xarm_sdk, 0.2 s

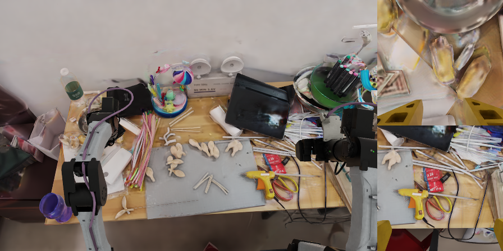R 281 -357 309, 46 0 -89, 1 -100 1, 94. L 483 337 70, 26 25 -93, 68 -74 -1, 38. Camera -49 50 1061, 50 -3 -87, -6 -100 0
right.set_servo_cartesian([280.5, -356.6, 308.6, 179.5, -27.3, 0.6])
right.set_gripper_position(850)
left.set_servo_cartesian([483.3, 337.1, 69.6, -179.3, -21.0, 42.2])
left.set_gripper_position(340)

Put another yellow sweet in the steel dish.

right.set_servo_cartesian([280.5, -356.5, 308.7, 179.5, -27.3, 0.6])
left.set_servo_cartesian([497.9, 350.2, 54.5, -179.7, -20.7, 44.5])
left.set_gripper_position(352)
